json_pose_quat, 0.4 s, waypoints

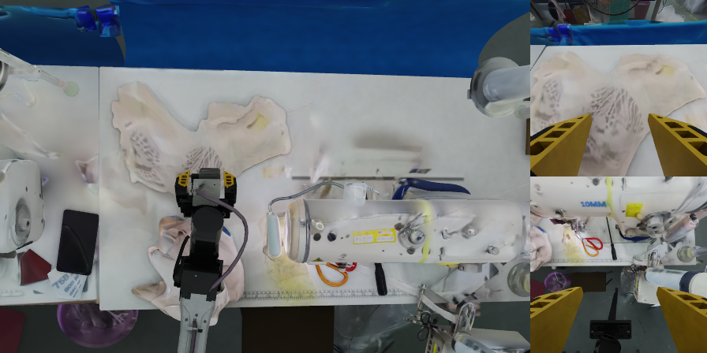R 274 -278 304, 48 0 -88, 0 -100 0, 94. L 635 164 63, 79 -1 -61, 0 -100 1, 71. Camera 677 148 1107, -4 -11 -99, 1 -99 11
{"right": {"position": [0.274, -0.278, 0.304], "rotation": [0.001, 0.968, -0.001, 0.249], "gripper": 0.094}, "left": {"position": [0.635, 0.164, 0.063], "rotation": [0.007, 0.897, 0.002, 0.441], "gripper": 0.071}}

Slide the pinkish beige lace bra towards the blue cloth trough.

{"left": {"position": [0.629, 0.163, 0.028], "rotation": [0.005, 0.908, -0.003, 0.419], "gripper": 0.070}}
